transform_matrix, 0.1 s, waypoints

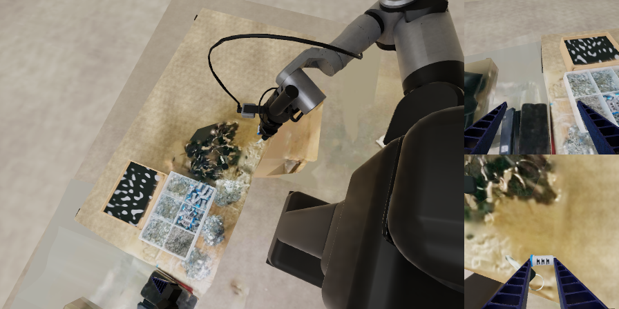R 305 -273 20, 29 8 -95, 25 -97 -1, 34. L 412 326 158, 80 -11 -59, -13 -99 1, 103. Camera 272 68 761, 12 -27 -96, -93 -38 -1
right matrix: 0.924 0.253 0.288 0.305 0.240 -0.968 0.081 -0.273 0.300 -0.006 -0.954 0.020; gripper: 0.034
left matrix: 0.589 -0.129 0.798 0.412 -0.066 -0.991 -0.112 0.326 0.805 0.013 -0.592 0.158; gripper: 0.103

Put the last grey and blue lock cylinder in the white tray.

right matrix: 0.925 0.251 0.284 0.304 0.238 -0.968 0.079 -0.273 0.295 -0.005 -0.955 0.020; gripper: 0.022
left matrix: 0.590 -0.129 0.797 0.412 -0.066 -0.992 -0.112 0.326 0.805 0.014 -0.593 0.159
